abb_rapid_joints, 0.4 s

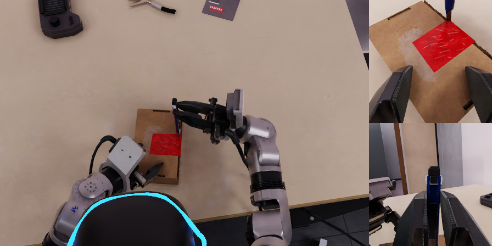R joints -36 -23 -5 26 41 2 78, 324 -73 165, 25 91 34, 97 -24 -9, 14. L joints -26 17 -19 -39 -9 75 -22, 273 -4 65, 54 -64 -55, -76 -65 1, 56. Camera 23 -39 815, 39 -6 -92, -12 -99 1
T_ROB_R: MoveAbsJ [-35.7,-23.4,-4.7,25.8,41.5,1.5,78.3], vmax, fine, tool0;
T_ROB_R: g_MoveTo 13.7;
T_ROB_L: MoveAbsJ [-26.2,17.0,-19.0,-39.3,-9.3,74.7,-21.6], vmax, fine, tool0;
T_ROB_L: g_MoveTo 55.7;

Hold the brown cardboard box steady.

T_ROB_R: MoveAbsJ [-41.2,-24.5,-2.2,36.8,43.1,-3.1,80.0], vmax, fine, tool0;
T_ROB_R: g_MoveTo 0.0;
T_ROB_L: MoveAbsJ [-25.5,17.2,-19.7,-38.5,-9.4,75.5,-21.7], vmax, fine, tool0;
T_ROB_L: g_MoveTo 56.5;
